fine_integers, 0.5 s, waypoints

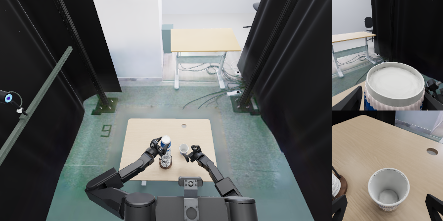R 500 -63 136, 70 58 -43, 64 -77 0, 99. L 453 113 376, 76 -65 -1, -65 -76 0, 64. Camera -110 75 1416, 62 3 -78, 1 -100 -2
49971,-6271,13560,-22417,-8139,-14237,9899,45338,11348,37567,18230,-6760,18057,6413

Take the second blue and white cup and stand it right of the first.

49669,-6427,14194,-22386,-8142,-14263,9978,44975,11311,45301,18206,-6726,17964,6238
